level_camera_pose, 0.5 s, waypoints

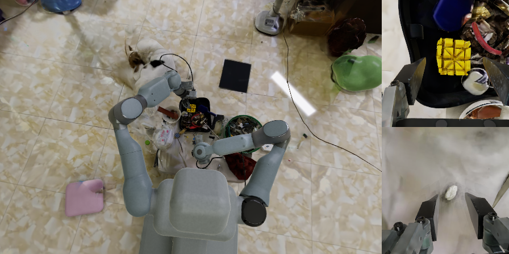R 59 1281 257, -2 99 17, 99 0 15, 31. L 13 1211 567, 34 94 -2, -6 0 -100, 66. Camera 1311, 1 95 32, 100 -1 0
R515820314498599517599500515031 L503803392534594498494500400066

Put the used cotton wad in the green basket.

R515824315498598517599500514032 L503803392535594498495500400066
